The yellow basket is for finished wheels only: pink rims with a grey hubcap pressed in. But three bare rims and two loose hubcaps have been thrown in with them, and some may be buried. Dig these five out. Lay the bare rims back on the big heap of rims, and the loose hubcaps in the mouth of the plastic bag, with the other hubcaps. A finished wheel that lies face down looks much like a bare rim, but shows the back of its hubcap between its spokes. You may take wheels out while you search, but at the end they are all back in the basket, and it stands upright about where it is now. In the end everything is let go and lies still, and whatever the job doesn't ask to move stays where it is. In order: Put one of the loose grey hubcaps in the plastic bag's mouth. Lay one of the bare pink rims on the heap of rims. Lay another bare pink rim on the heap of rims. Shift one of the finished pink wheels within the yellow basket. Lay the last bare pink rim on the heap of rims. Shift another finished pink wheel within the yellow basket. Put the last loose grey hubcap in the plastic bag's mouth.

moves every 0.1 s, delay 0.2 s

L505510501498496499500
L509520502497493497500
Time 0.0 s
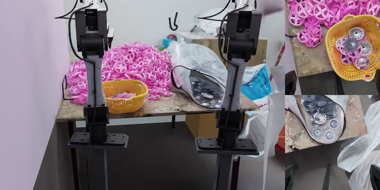C522 R595564533509590543599495490098 L458565544499589546600501499098

L515531504495488495500
L517535505495484494500
L514526506498484495500
L513526507498482495494
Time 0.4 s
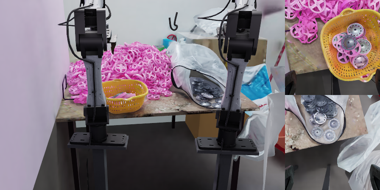C522 R595564533509590543599495490098 L461572544500591541600499502098

L513528508498480495494
L513527507497482495500
L514531507496481494500
L514534508495480494500
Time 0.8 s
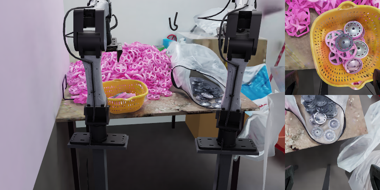C522 R595564533509590543599495490098 L467583545499594535598495518093

L514533507495482495500
L515535507495482495495
L515536508495481494495
L514533507495482495500
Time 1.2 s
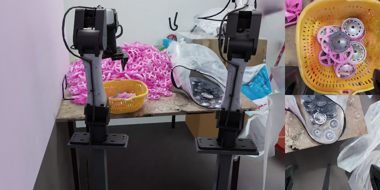C522 R595564533509590543599495490098 L471594547499596529594491533091

L512537508496484496500
L511539509497486496500
L507531507498489497500
L504530509499493498500
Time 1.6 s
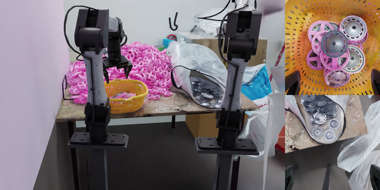C522 R595564533509590543599495490098 L475603549500597524589489545088

L504529510501496499500
L504535507499497500500
L503536503498498501500
L502529503
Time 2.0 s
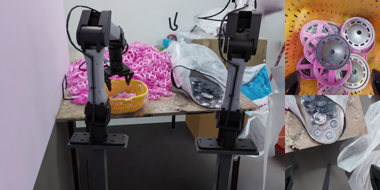C522 R595565533509590543599495490098 L477615551500598522585488552088

L504522503499500500500
L505518503499501499500
L505513501
L504514499
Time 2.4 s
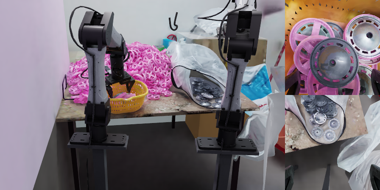C522 R595565533509590543599495490098 L477623552500598521584489553088

L503513498
L502514498
L499507499499499499500
L496499501500498500500
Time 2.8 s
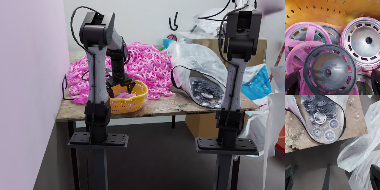C522 R595565533509590543599495490098 L478626554500598522585488552088

L496498500
L497498500
L497498500
L497498500
L498498500
L497498500
L498498500
L498498500
L498498500
L498498500
L498498500
L498498500
L498498500
L498498500
L498498500
L499498500
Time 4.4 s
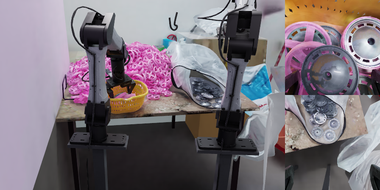C522 R595565533509590543599495490098 L478627554500598522584488552088

hold
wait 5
L495498503
L491497506499500499500
L492497505
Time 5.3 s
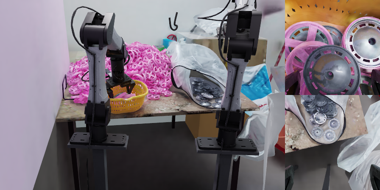C522 R595565533509590543599495490098 L478627554500598521584489553088

L496500503
L502505496498503499500
L504506493498503500500
L504506493498503500466
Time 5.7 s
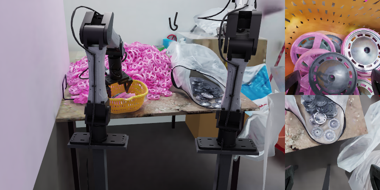C522 R595565533509590543599495490098 L475624556499597523582487555088

L504506493498503500466
L503506494498503500482
L503506494498503500500
L502506494498503500500
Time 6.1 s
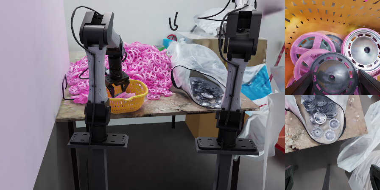C522 R595565533509590543599495490098 L475624556499597523582487555055

L502506494498503500500
L502498492498503500500
L502490490
L497467492501500501500
L492446496504497502500
L497438499505497502500
L504442495503499502500
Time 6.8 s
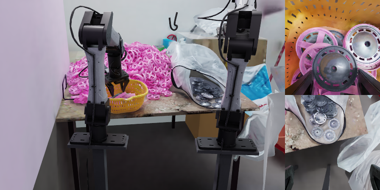C522 R595565533509590543599495490098 L474619555499597523582488555054

L506475488497501501500
L506501485492502500500
L505515486491502500500
L505517491492502499500
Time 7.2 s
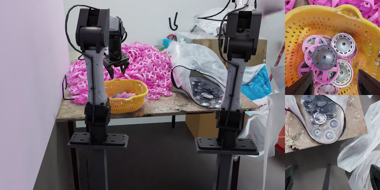C522 R595565533509590543599495490098 L475601556498595531582484555054

L506519493493503499500
L507521493492503498500
L507522493492504498500
L508520494493503498500
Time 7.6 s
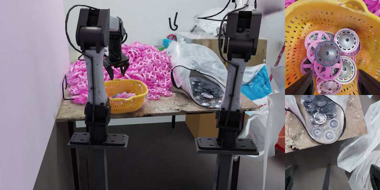C522 R595565533509590543599495490098 L475602555497596528582486555054

L507517494494503498500
L506515495495503498500
L506513496496503498500
L506513496496503499500
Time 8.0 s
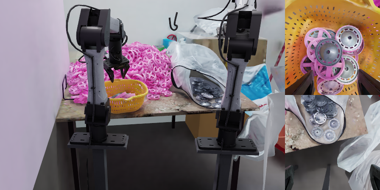C522 R595565533509590543599495490098 L475605554498597525582487555054

L505512497496503499500
L505512497496503499500
L505512497496503499500
L505512497496503499500
L505512497496503499500
L505511497497503499500
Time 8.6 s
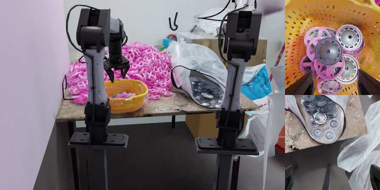C522 R595565533509590543599495490098 L475605554498597525582487555054

L504507498
L503502500
L502500502
L501500502
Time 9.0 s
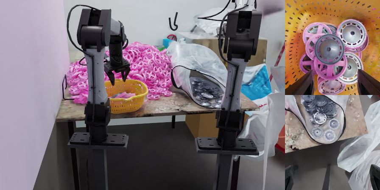C522 R595565533509590543599495490098 L476608553499598521583489554054

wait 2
L499505501501495498510
L497511500502490496510
L494519500503484494521
L492521501505479493515
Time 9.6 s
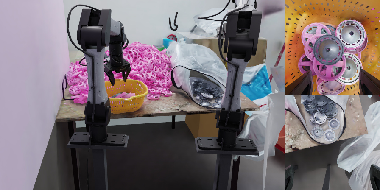C522 R595565533509590543599495490098 L476609553500598522583488554061

L490519508507479494511
L490514513508482495500
L492509517508486496500
L494504515507490497500
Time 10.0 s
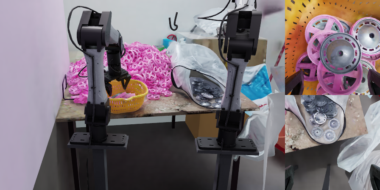C522 R595565533509590543599495490098 L474619550500598520574487566081

L499505511505494497500
L503507508503496498500
L504509506501498499500
L504507505
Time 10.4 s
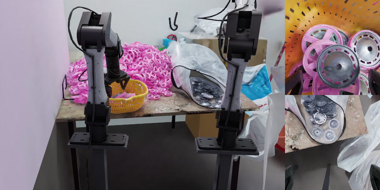C522 R595565533509590543599495490098 L473621553501597525569481570081

L503507504
L502507504501497499500
L501509504501497499500
L500508504501497499500
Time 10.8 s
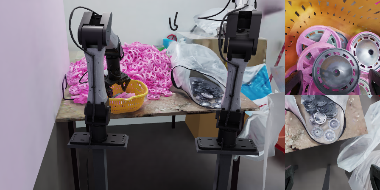C522 R595565533509590543599495490098 L474623554501597525569481570081

L500505503501499500500
L500501503501501500500
L500500503
hold
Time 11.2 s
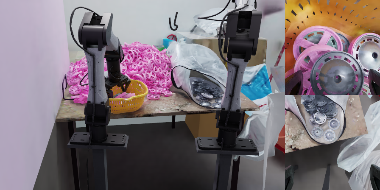C522 R595565533509590543599495490098 L474626555501597525568481571081

hold
hold
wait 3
L500499501501500500472
L500499501501500500472
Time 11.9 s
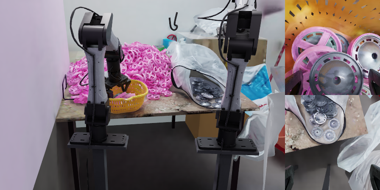C522 R595565533509590543599495490098 L474626555501597526569480570081

L500499501501500500485
hold
hold
hold
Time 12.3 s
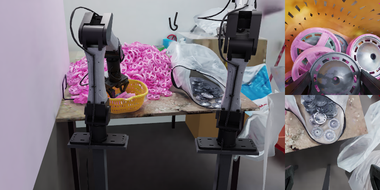C522 R595565533509590543599495490098 L474626556502596526569480570058

L499492497500500500506
L499484495
L498461495502498501500
L497437498506496502500
L498426500508495502500
L498431496506495502500
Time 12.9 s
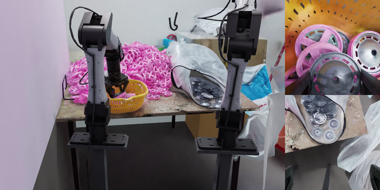C522 R595565533509590543599495490098 L474622555501597526569480570058

L499465489498497502500
L499492486494498501500
L499507486493499501500
L500509490494499500500
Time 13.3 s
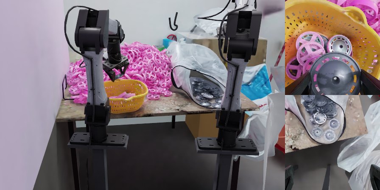C522 R595565533509590543599495490098 L474603557501594534568474569058

L501511492494500500500
L502513492494500500500
L503514492494501500500
L503511492495501499500
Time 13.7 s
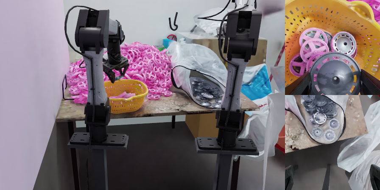C522 R595565533509590543599495490098 L474605555501595531568477570058

L502507494497500499500
L501504495
L501503496
L500502497
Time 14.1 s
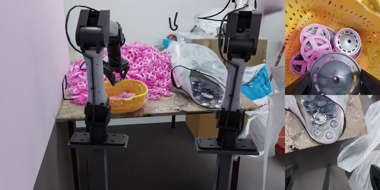C522 R595565533509590543599495490098 L475607554502596528568479570058

L500502497
L500501498
L500501498
L500501498
L500501498
L500501498
L500501498
L500501498
L500501498
L500501498
L500501498
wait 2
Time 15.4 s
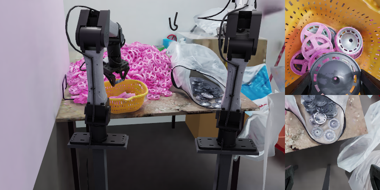C522 R595565533509590543599495490098 L475608553502596527568479570058

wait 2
L514491501501502501500
L527482502501504501500
L539481504504511502500
L540482508508515503500
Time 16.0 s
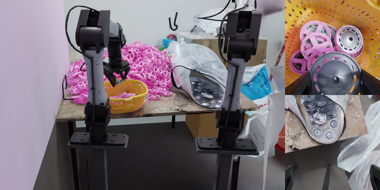C522 R595565533509590543599495490098 L477608553502596526570480569058

L524491506506510503500
L523494509507512504500
L527495512510516504500
L534495514512521505500
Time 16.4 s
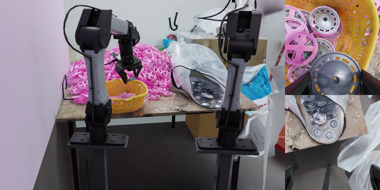C522 R595565533509590543599495490098 L490605552506595529579477557058

L540495514513524504500
L541497514513524505500
L542498515513523505500
L530498514511517504500
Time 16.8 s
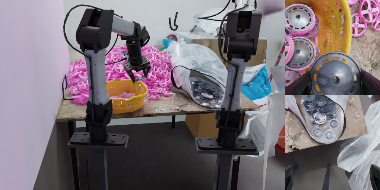C522 R595565533509590543599495490098 L502604553511593535589475538058

L530497515510515503500
L534495516511514503500
L538495516511515503500
L545494516511515501500
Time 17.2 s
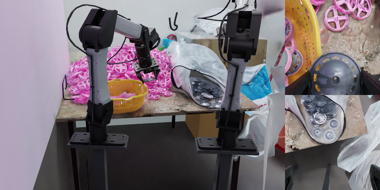C522 R595565533509590543599495490098 L513606553515591538595477518058

L545493519512513501500
L547493519512512500500
L536493518510509500500
L537493517510509500500
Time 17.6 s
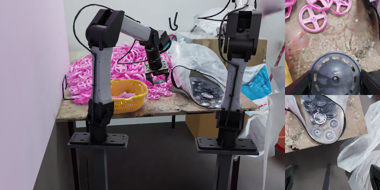C522 R595565533509590543599495490098 L526608553519590540598478502058

L539493517510509500500
L546494518511511500500
L538494514509509500500
L538494515509509500500
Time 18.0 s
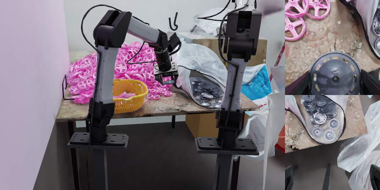C522 R595565533509590543599495490098 L537609555523588542597479491058

L540494516510509500500
L547495517510511500500
L539496513509510500500
L538496513509510500500
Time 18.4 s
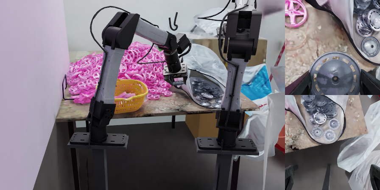C522 R595565533509590543599495490098 L549610556526586543596481480058

L540495514509510500500
L548495516510511500500
L539496513509509500500
L537501511508508500500
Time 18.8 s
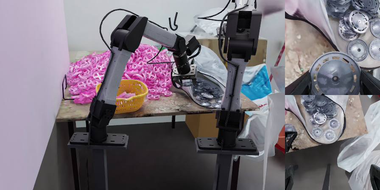C522 R595565533509590543599495490098 L561612557530585544594483469058

L537504512507507500500
L544506514508507500500
L545513512507506500500
L543518509505504500500
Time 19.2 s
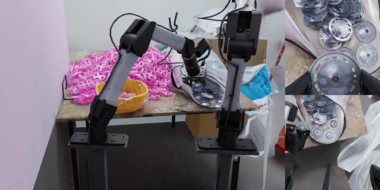C522 R595565533509590543599495490098 L572614558533583545591485461058

L537517510505502500500
L533516513505499499500
L530515515505497499500
L521519511504498499500
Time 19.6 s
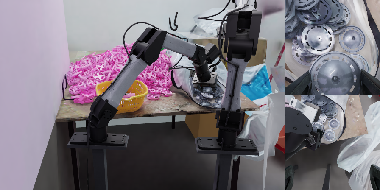C522 R595565533509590543599495490098 L585621559536582545588486455058

L512526505502499500500
L504520502
L504512504
L504507504502499499514
